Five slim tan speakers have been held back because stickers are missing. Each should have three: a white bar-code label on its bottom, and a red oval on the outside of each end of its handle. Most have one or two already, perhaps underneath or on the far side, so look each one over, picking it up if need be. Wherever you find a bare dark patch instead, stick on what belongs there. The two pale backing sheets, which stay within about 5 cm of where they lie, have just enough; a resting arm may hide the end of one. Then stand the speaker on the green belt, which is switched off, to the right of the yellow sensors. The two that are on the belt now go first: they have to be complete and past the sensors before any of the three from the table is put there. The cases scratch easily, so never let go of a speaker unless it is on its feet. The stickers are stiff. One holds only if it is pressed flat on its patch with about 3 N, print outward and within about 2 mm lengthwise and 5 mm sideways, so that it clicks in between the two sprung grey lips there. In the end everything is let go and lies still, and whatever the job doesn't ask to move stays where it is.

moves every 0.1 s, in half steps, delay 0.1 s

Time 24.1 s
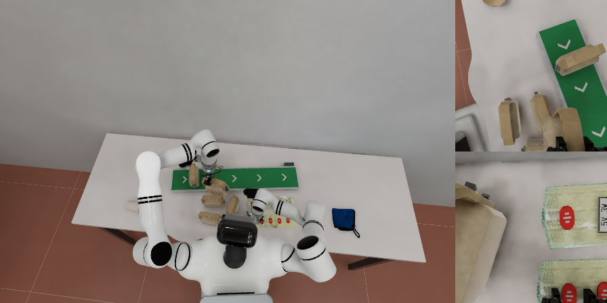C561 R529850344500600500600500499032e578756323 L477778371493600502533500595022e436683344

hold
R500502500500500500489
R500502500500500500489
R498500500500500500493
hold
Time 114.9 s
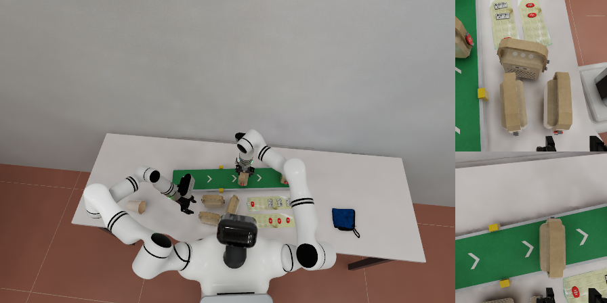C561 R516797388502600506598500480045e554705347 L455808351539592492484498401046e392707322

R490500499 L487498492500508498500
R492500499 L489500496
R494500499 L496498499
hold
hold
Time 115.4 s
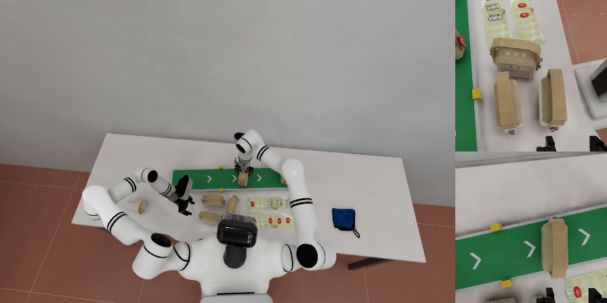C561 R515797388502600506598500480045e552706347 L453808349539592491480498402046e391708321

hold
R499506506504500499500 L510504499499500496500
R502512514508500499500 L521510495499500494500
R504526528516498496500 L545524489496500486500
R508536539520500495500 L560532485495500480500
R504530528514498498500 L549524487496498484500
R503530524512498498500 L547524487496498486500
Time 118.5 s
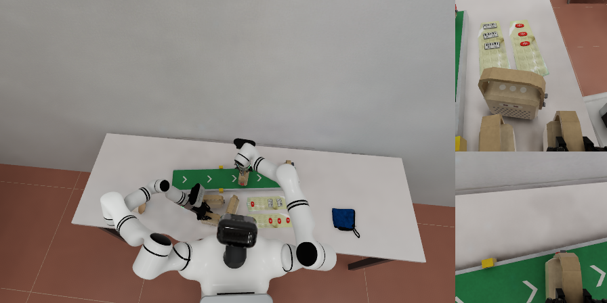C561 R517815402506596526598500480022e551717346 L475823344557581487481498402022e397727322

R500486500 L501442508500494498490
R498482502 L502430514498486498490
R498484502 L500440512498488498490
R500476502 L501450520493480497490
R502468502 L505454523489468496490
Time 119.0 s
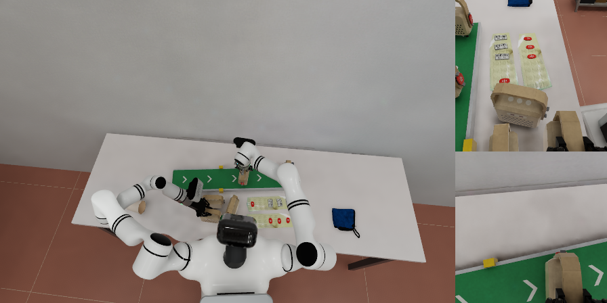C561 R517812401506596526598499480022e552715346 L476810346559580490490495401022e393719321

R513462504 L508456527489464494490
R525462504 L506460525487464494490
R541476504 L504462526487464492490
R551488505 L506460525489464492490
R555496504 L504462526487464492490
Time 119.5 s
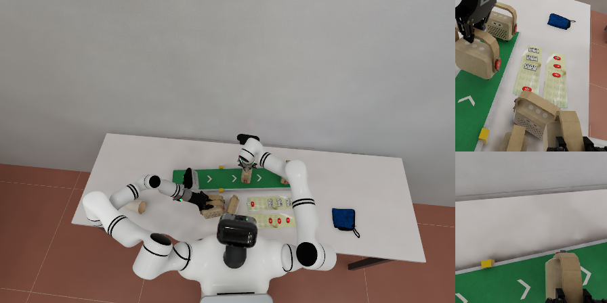C561 R522805401506596526598500480022e558710347 L478800352565576501521483404022e390714318

R555496506 L506460527486464490490
R555498504 L506462527486464488490
R555498504 L506462525484466488490
R555498504 L506462525484466488490
R555498504 L506460527486466486490
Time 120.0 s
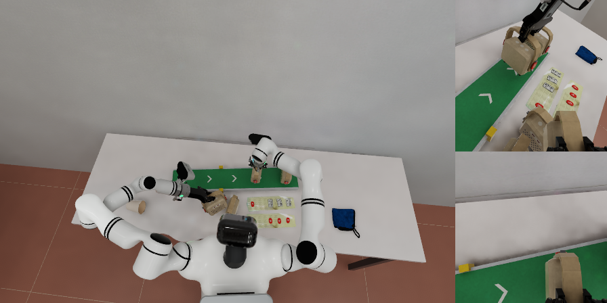C561 R534805401506596526598500480022e569709346 L480790359570571512548467419022e387710314

R557498504502498500490 L506462525484468486490
R557498504 L506462525484468484490
R557498504 L508460527484468484490
R555498504 L506462525484468484490
R551504503 L506462525484470484490
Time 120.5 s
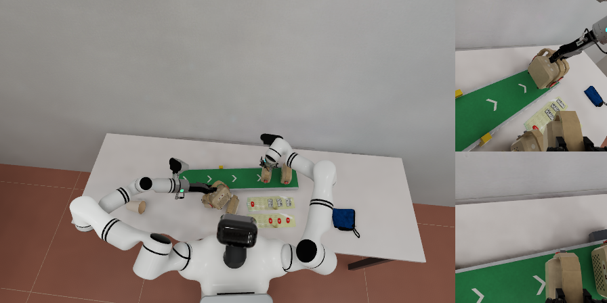C561 R547805402506596527598500481022e580708344 L482781365574564523563448442022e386706311

R547510503 L506460525483470482490
R529520502 L506462525483470482490
R514524500 L503468522486474484490
R504520501 L502476516490482487490
R502516502e502520500 L502480514492486489490
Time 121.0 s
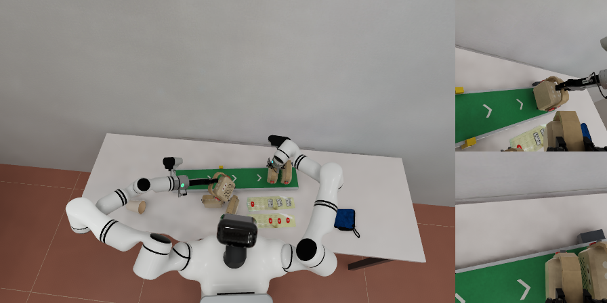C561 R555809402505596527598500481022e585709342 L483772371576557532565432467022e385704309

R502512502e502518500 L504482512490486489490
R502512498 L504482512493488491490
R502508500 L501484510495490493490
R500506502 L501486508495492495490
R502506502 L501486508495492493490
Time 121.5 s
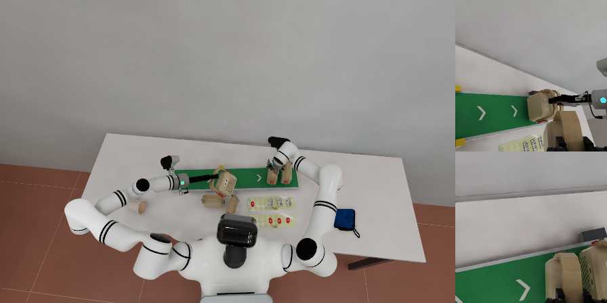C561 R555811402505596527598500481022e585712342 L484769373576553537563425478022e385703308

R502508502 L503486508495492493490
R502506502 L503490506495492495490e500492502
L502494502
L500494502
L500496502
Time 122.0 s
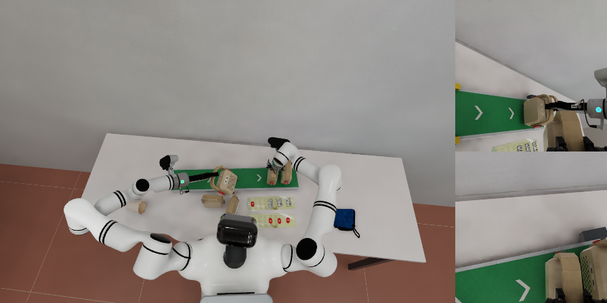C561 R555812402505596527598500481022e585713342 L484767374576552539561422484022e385702308

L502496502
L502496502
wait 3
R500504500
R500508500
R500508500
R500508500
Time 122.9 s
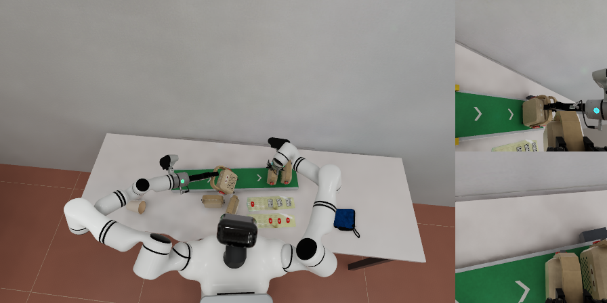C561 R555813402506596527598500481022e585714342 L484766375576552539561422484022e385702308

R500508500
R500508500
R500508500
R500508500
R500500500
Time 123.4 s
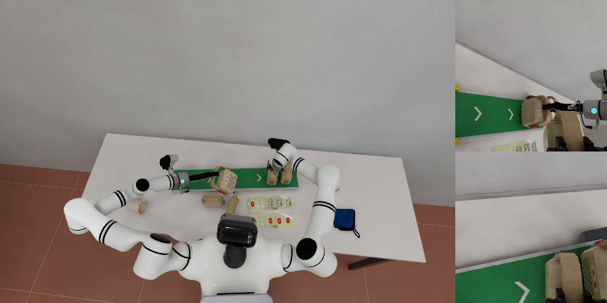C561 R555815402506596527598500481022e584714342 L484766375576552539561422484022e385702308

R500500500
hold
hold
hold
hold
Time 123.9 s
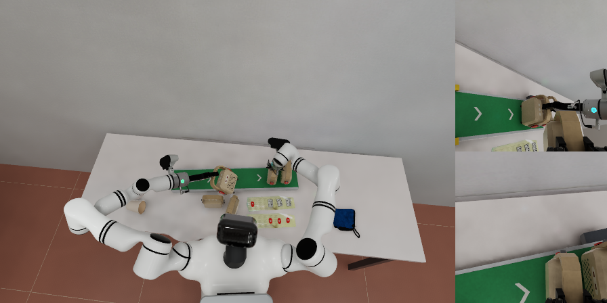C561 R555815403505596527598500481022e584715342 L484766375576552539561422484022e385702308

R500502498
R500504498
R500504498500500500521
R500504498500500500521
R500502498500500500518
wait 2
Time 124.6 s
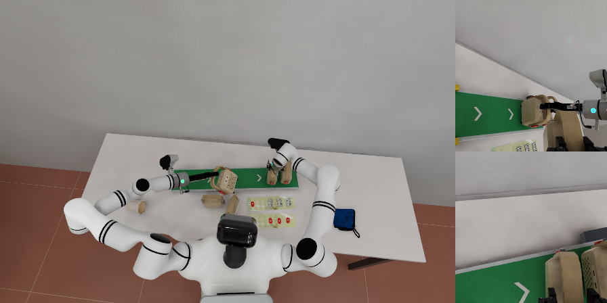C561 R555815402506596527598500481041e585714342 L484766375576552539561422484022e385702308

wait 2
R499484496
R499468492
R497436480501498506500
R496412470502498514500
R503420465504498526500
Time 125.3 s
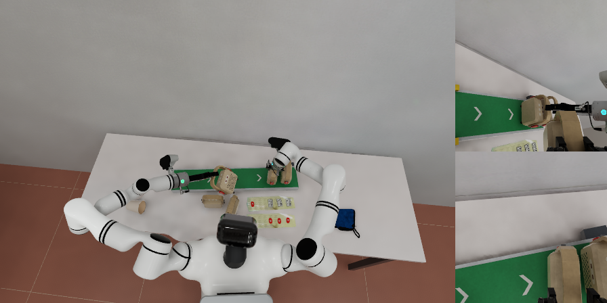C561 R553807399502596527598503482041e589710340 L484766375576552539561422484022e385702308

R509438462505496534500
R512450458504498538500
R510452458502498538500
R508456458502498538500
R506460457500498538500
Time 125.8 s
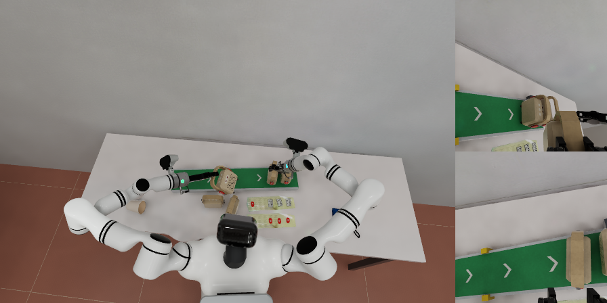C561 R551791389470591530593534490041e609704323 L484766375576552539561422484022e385702308

R501466453498498539500
R497470452498500541500
R492476449498498541500
R488482445496496539500
R480486444496496539500
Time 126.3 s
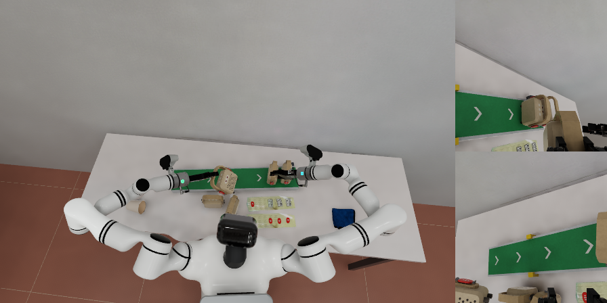C561 R549781377436572527574567496041e620712305 L484766375576552539561422484022e385702308

R474488445496496541500
R470490444496496541500
R468492446496494543500
R466490444496492543500
R464490447496494541500
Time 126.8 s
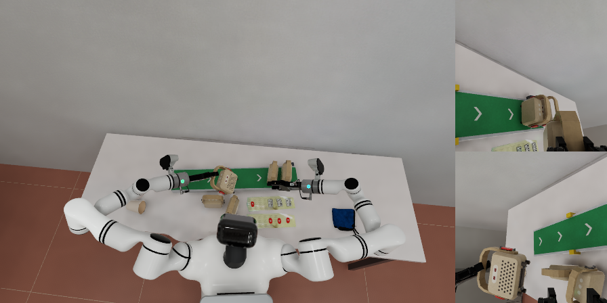C561 R542778364416549522550587499041e621726294 L484766375576552539561422484022e385702308

R464488449498494541500
R469490456497494537500
R477490469498494527500
R480490475499496520500
R483492478499496518500
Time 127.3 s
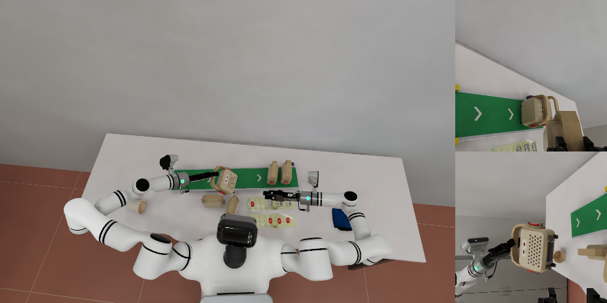C561 R535776353404522516522597500041e616740290 L484766375576552539561422484022e385702308

R487496478498496516500
R489496483500498514500
R490494487500498512500
R493496491499498508500
R493496491499498508500
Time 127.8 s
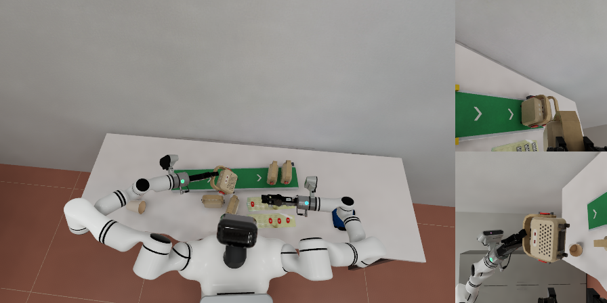C561 R532775349402512514513599500041e613745289 L484766375576552539561422484022e385702308

R492496489499498510500
R490496487499498510500
R495496493501498506500
R498498498
hold
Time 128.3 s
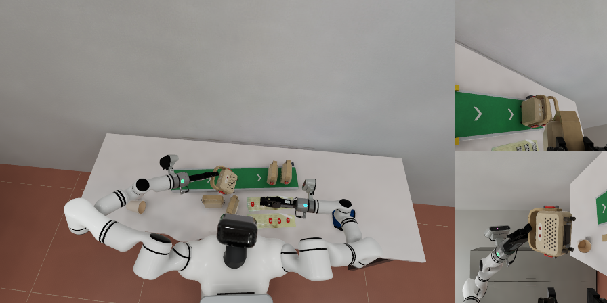C561 R531775346401507512507600500041e612747289 L484766375576552539561422484022e385702308

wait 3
R502506502499500496500
R507514505499500490500
R514534510499500476500
R520546513499500466500
R524552515498500462500
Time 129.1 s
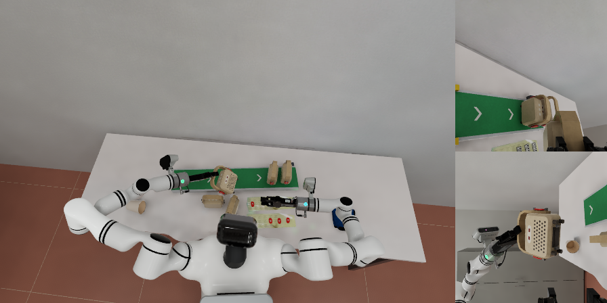C561 R532779348402517512517598499041e613744290 L484766375576552539561422484022e385702308

R527556516498498460500
R527556516500498458500 L498502498499500496490
R527554518500498458500 L497502494499498494490
R527554516500498458500 L492508489496494488490
R527554520500498460500 L492508485497494482490
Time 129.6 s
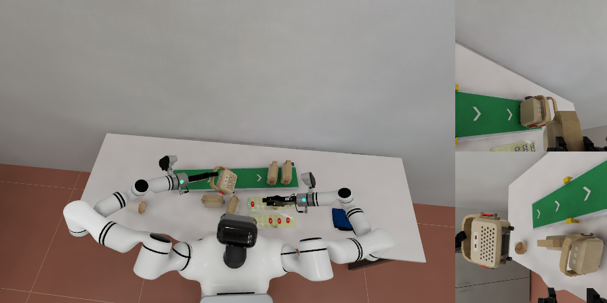C561 R538794352414551510551586496041e618734294 L483766374577549540559421484022e384705305

R525554519500496460500 L489514479493492477490
R523554519500496460500 L486518476492490473490
R521552519502496459500 L486516476492490471490
R521552519502496459500 L486516474491490469490
R519550517500496460500 L488512475491492469490
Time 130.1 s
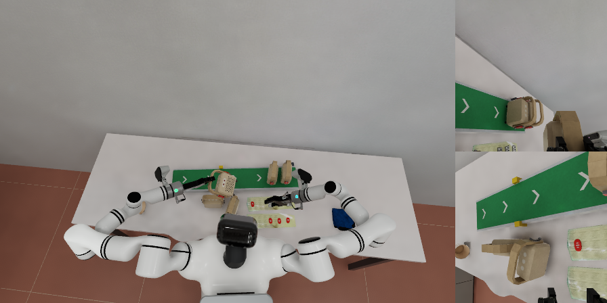C561 R544809355438578507578563495041e618726304 L480769370583534544543410489022e383722292

R515550518500494460500 L488512475491492469490
R513550518502492461500 L489510477493492469490
R507550519502492461500 L490510475491494469490
R504548516501494464500 L491508477491496469490
R500542514500492470500 L491504481494496473490e534550471
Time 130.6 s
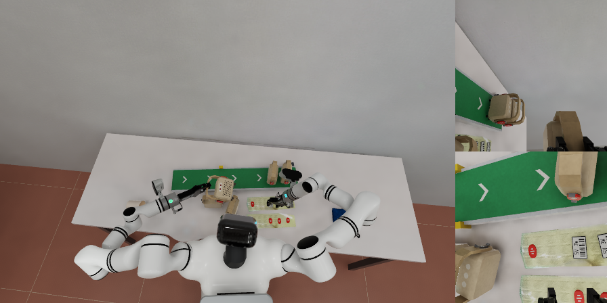C561 R550824358470595504595530494041e611721320 L477773364587516547520402497022e389737279

R499532510499494478500 L494502487497496480490e531540475
R499526506499496480500 L498502488498498484490
R501524504499496482500 L499500490498500488490
R501522504498496486500 L497498492499500490490
R501518504498498488500 L499498492499500490490
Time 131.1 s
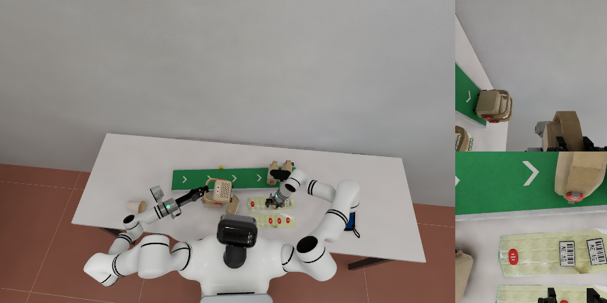C561 R551832359489599502599511497041e600723331 L475774361588505548506400500022e394745275

R501516504499498490500 L499500494499498492490e517518491
R498510502501498494500 L501498496499500494490
R502510502501500492500 L499500496499500494490
R502512500499498490500 L499500494499500494490
R500514502499498492500 L499496494499500494490
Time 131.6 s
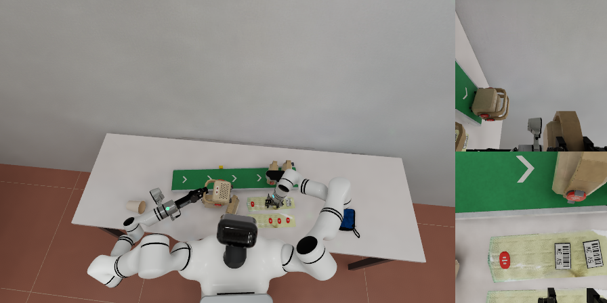C561 R552835360497600501600503498041e595725334 L474774360588502548501400501022e396747274

R500508502 L499496496
Le510510497
Le510508497
L504500497
hold
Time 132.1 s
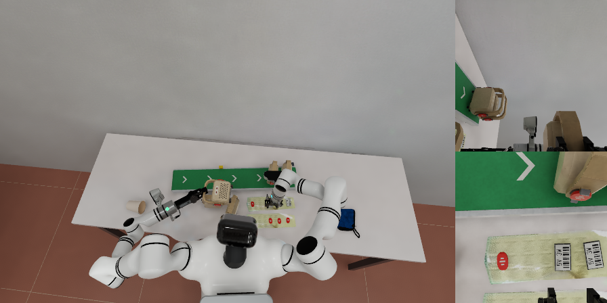C561 R552836360500600500600500498041e593726335 L474774359588500548500400502022e398748274

hold
hold
hold
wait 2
R499504506
R499508510
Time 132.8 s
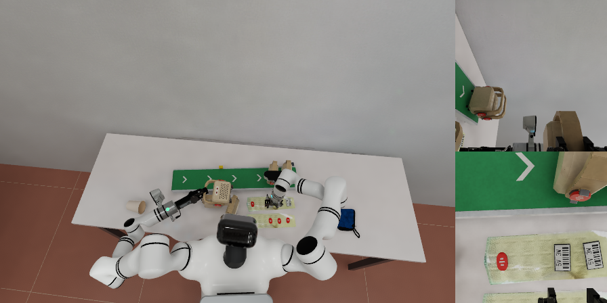C561 R552836360500600501600500498041e593726335 L474774359588500548499400502022e398748273

R497506508
R495506509
R496508511500498500500
R496508511
R495508509
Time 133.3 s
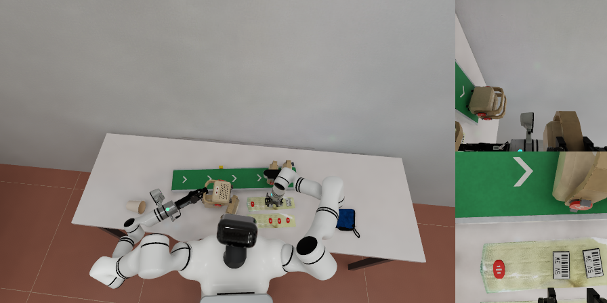C561 R553838363501600501600499499041e591728336 L474774359588500548499400502022e398748273

R496508511
R495508509
R495508509e497516496
R496510511500498502500e495516497
R499510506
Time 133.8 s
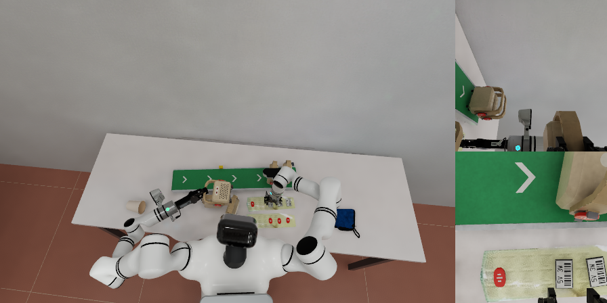C561 R552840366501600501600499500041e589730336 L474774359588500548499400502022e398748273

R499510504
R497510507
R497510508
R495510507
R495512509
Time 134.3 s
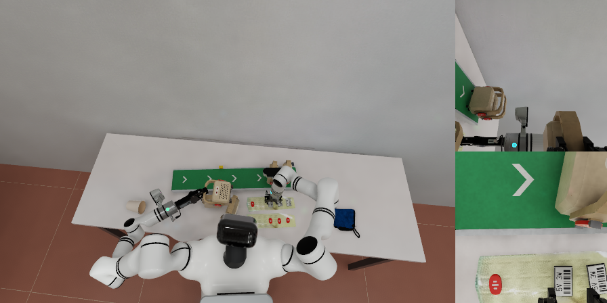C561 R553843367501600501600499500041e587732336 L474774359588500548499400502022e398748273

R495510507
R495510505
R493512505
R494512503
R494512501
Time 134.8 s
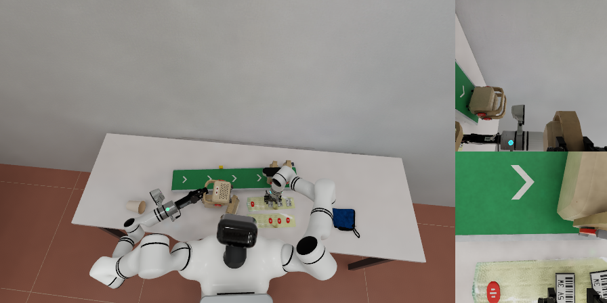C561 R553846369501600501600499500041e585734336 L474774359588500548499400502022e398748273

R496512501
R498510498
R498510498
R498510498
R498508498
